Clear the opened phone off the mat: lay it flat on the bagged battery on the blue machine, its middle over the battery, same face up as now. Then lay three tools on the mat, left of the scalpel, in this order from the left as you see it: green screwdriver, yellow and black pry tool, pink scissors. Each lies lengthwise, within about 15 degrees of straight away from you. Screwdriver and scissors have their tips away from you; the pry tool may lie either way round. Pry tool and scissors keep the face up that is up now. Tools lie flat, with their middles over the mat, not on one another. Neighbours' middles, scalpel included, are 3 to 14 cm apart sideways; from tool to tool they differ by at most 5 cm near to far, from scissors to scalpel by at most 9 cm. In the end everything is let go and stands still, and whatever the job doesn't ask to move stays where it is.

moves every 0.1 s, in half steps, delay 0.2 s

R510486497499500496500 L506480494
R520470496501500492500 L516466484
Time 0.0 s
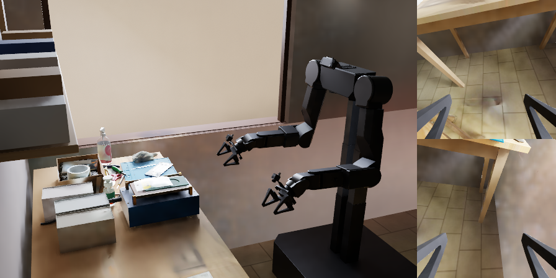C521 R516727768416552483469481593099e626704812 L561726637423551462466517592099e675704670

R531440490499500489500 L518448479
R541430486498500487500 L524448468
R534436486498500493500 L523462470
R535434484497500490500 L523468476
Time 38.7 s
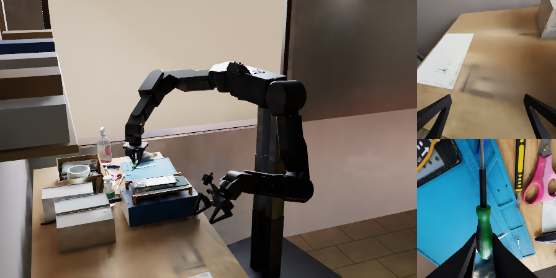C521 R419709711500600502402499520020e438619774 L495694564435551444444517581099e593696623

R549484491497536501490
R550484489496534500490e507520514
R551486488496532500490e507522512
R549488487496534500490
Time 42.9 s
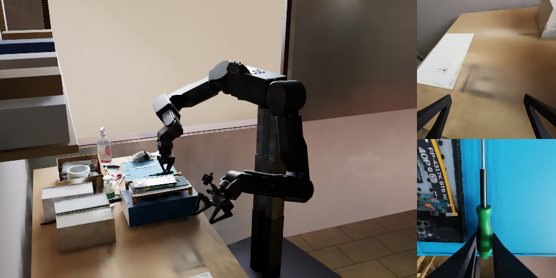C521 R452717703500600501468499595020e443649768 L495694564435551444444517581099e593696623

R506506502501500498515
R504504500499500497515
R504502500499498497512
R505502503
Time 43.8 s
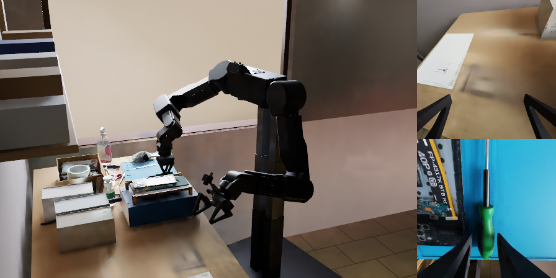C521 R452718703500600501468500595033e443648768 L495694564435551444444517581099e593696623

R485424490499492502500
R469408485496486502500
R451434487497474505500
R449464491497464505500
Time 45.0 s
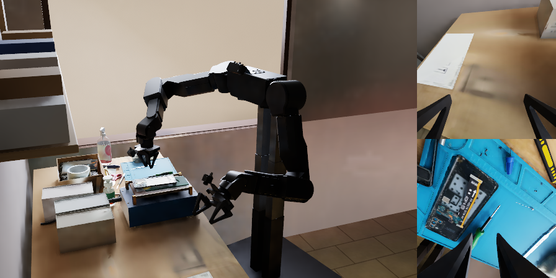C521 R432705695503600500421503561030e436626765 L495694564435551444444517581099e593696623

R423494483501468506500
R427494477500464504500
R430494479500464504500
R430496483501468506500
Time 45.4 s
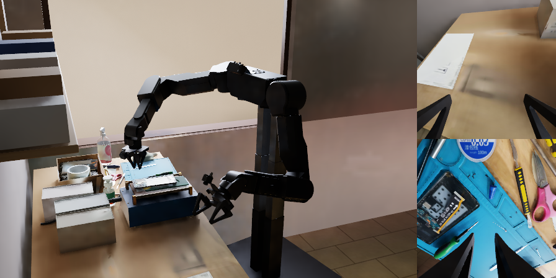C521 R419706693503600500406503533027e434623761 L495694564435551444444517581099e593696623

R439498484501466506500
R447498482500468504500
R463494488501482503500
R468498491502496504500
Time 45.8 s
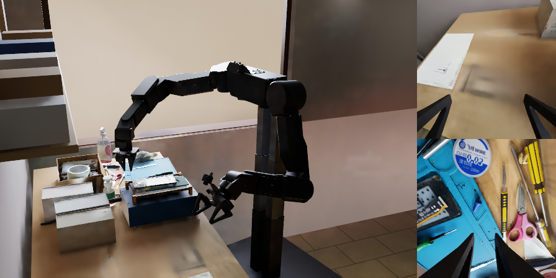C521 R409708691502600500400502507027e433622755 L495694564435551444444517581099e593696623

R476502489
R482504488501496503500
R488506490
R487508494
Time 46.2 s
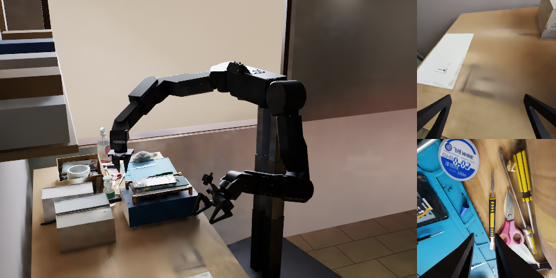C521 R405710690502600500400501505027e433623751 L495694564435551444444517581099e593696623

R488508492
R491510492
R494512494
R499508497
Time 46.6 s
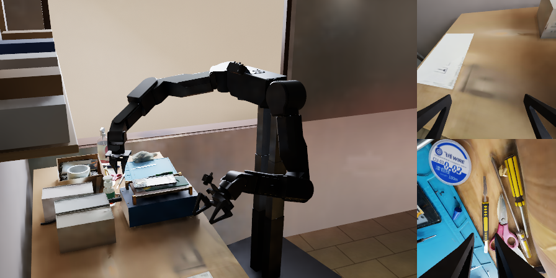C521 R402711689501600500400501505027e432623749 L495694564435551444444517581099e593696623

R501502498
R502500497
R502500497
R502500497
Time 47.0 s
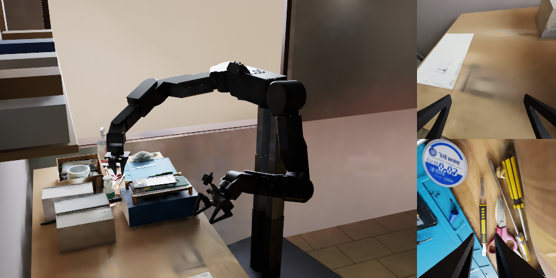C521 R402712689501600500400501505027e432624747 L495694564435551444444517581099e593696623

R503500495
R503500495
R502498497
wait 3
R502510504
R504522505
R505526508
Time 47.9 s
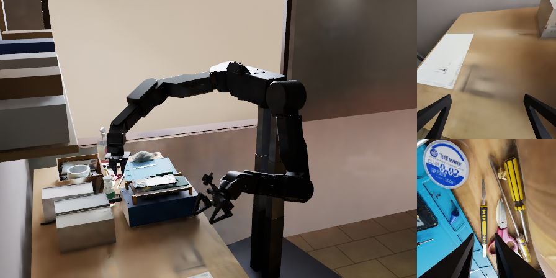C521 R402712688500600500400500504027e432624747 L495694564435551444444517581099e593696623

R504524505
R502516501
R500514500
R502512501
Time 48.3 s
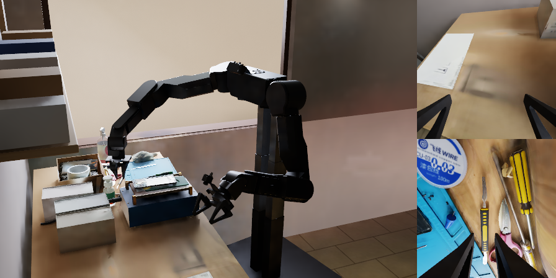C521 R402716689500600500400500504027e433626746 L495694564435551444444517581099e593696623

R502510501
R502510501
R500512500
R500512500
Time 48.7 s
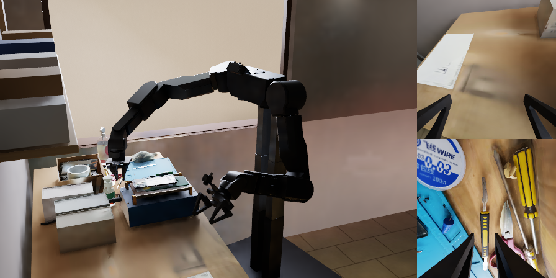C521 R402719689500600500400500504027e433628745 L495694564435551444444517581099e593696623

R502506501
hold
hold
hold
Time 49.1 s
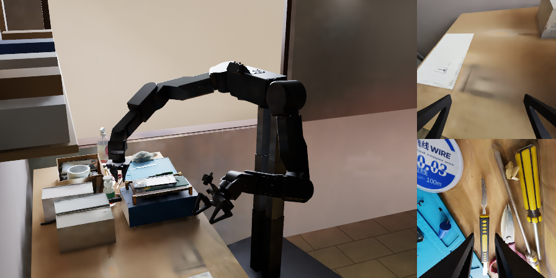C521 R402720689500600501400500504027e433628744 L495694564435551444444517581099e593696623

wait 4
R502500501500500500473
R502500501500500500473
R502498501500500500486
R501498503500500500490
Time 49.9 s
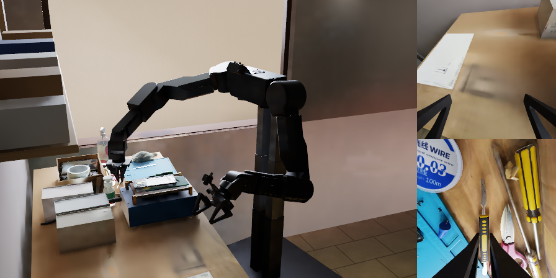C521 R402720689500600501400500505012e433628744 L495694564435551444444517581099e593696623

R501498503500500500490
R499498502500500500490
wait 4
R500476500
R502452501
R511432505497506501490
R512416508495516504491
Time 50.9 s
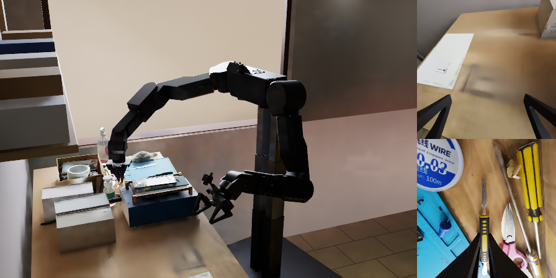C521 R403720690501600502400501504010e433628746 L495694564435551444444517581099e593696623

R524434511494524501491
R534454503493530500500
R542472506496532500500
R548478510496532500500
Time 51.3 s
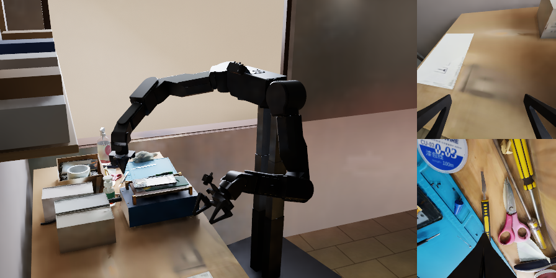C521 R406711694500600503402499520000e433624754 L495694564435551444444517581099e593696623

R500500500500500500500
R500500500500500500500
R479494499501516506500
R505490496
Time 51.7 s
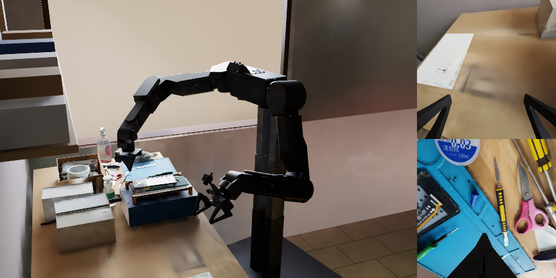C521 R409710696498600503407497535000e434624759 L495694564435551444444517581099e593696623

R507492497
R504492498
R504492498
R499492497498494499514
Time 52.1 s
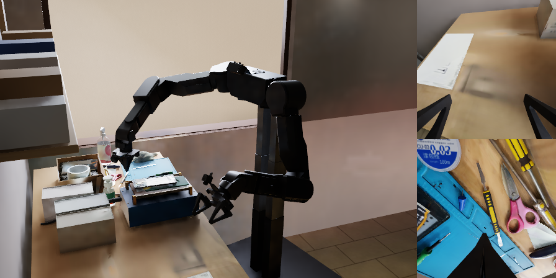C521 R409710696498600503407497537000e434624759 L495694564435551444444517581099e593696623

R492494497498486499508
R481498500497476501516
R468498498496472502508
R467504500499478502513
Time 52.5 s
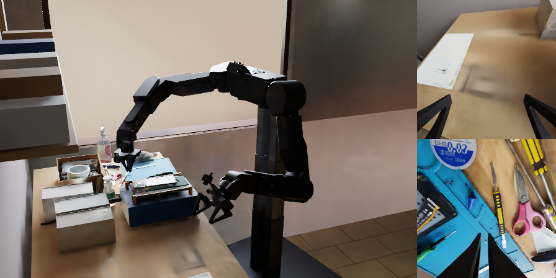C521 R412710695501600501404500527010e434624758 L495694564435551444444517581099e593696623

R466504497499482502508
R476504489499490502500
R478504490
R484506492
